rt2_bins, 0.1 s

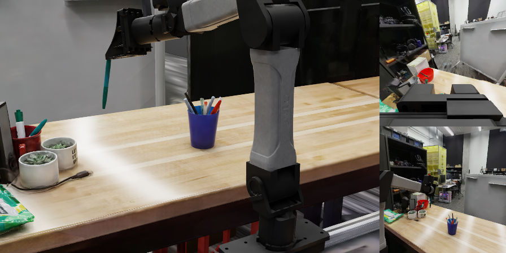R 498 97 249, 85 47 -24, 44 -88 -15, 7. Camera -572 520 490, 81 -48 -34, -51 -86 2

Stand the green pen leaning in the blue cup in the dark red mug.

0 128 136 128 128 126 129 255
